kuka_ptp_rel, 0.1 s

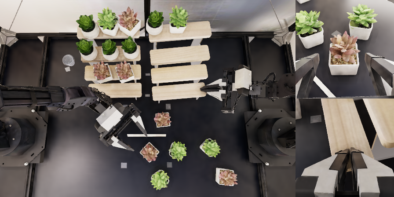R joints -63 2 71 115 52 -163, 168 -209 67, 11 86 -49, 99 -14 -1, 0. L joints 22 21 38 -100 60 147, -15 28 94, -64 -68 -34, -73 69 -1, 57. Camera -4 -4 713, 21 0 -98, 0 -100 0

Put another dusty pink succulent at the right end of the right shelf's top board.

R: PTP_REL {A1 0.00, A2 -0.13, A3 0.00, A4 -0.10, A5 -0.05, A6 0.16}
L: PTP_REL {A1 0.05, A2 -0.02, A3 -0.05, A4 0.10, A5 0.05, A6 -0.01}
L: GRIP(58.2)
